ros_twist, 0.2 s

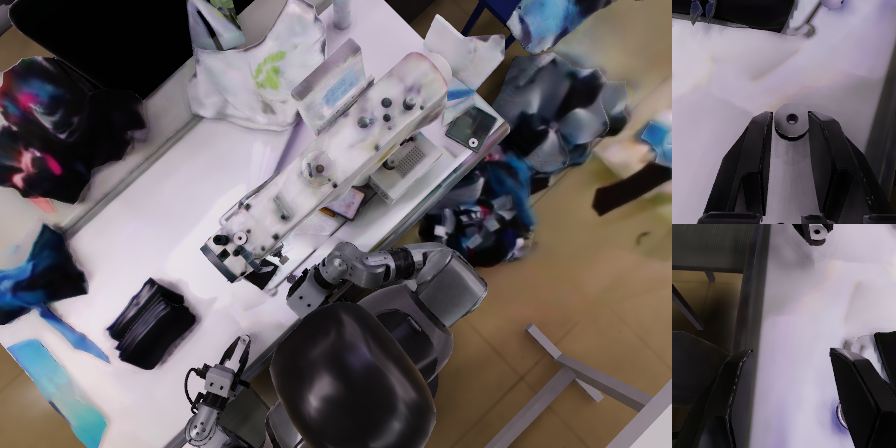R 107 84 67, -7 80 -60, 100 8 -1, 41. L 121 238 34, 40 -77 -50, -89 -47 0, 19. Camera 147 -59 792, 5 -4 -100, -66 -75 0

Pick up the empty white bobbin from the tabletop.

right_twist: {linear: {x: 0.000, y: 0.000, z: 0.000}, angular: {x: 0.00, y: 0.00, z: 0.00}}
right_gripper: {position: 0.042}
left_twist: {linear: {x: 0.000, y: -0.004, z: -0.001}, angular: {x: 0.00, y: 0.00, z: 0.00}}
left_gripper: {position: 0.012}
